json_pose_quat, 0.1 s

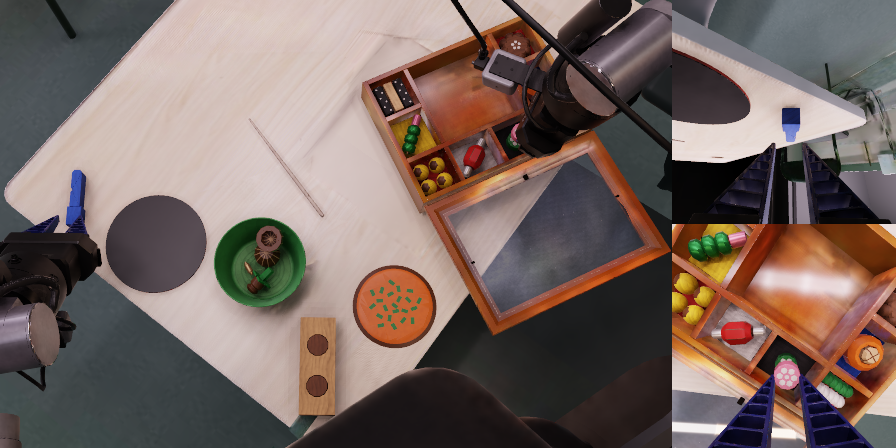R 351 -453 68, 23 13 -97, 49 -87 0, 25. L 576 125 49, 53 -34 -78, 54 84 1, 29. Camera 136 -16 1105, 23 -14 -96, -54 -84 0
{"right": {"position": [0.351, -0.453, 0.068], "rotation": [0.033, -0.959, -0.251, -0.126], "gripper": 0.025}, "left": {"position": [0.576, 0.125, 0.049], "rotation": [0.322, 0.267, 0.904, -0.091], "gripper": 0.029}}

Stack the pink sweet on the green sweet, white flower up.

{"right": {"position": [0.351, -0.453, 0.062], "rotation": [0.029, -0.960, -0.250, -0.124], "gripper": 0.000}}
